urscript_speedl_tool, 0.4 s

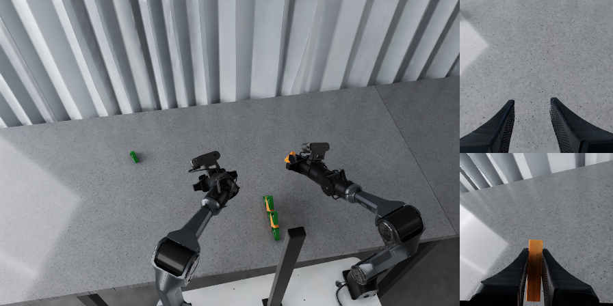R 222 1083 789, -42 46 78, 89 35 28, 13. L -67 1070 696, -26 75 61, 92 1 39, 39. Camera 1206, 0 80 60, 100 0 0

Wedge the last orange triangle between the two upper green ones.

speedl(in_tool([-0.020, -0.058, -0.048, 0.01, -0.25, 0.04]), a=5) # right
rq_move(255) # right
speedl(in_tool([0.065, -0.075, 0.067, 0.06, 0.06, -0.07]), a=5) # left
rq_move(152) # left
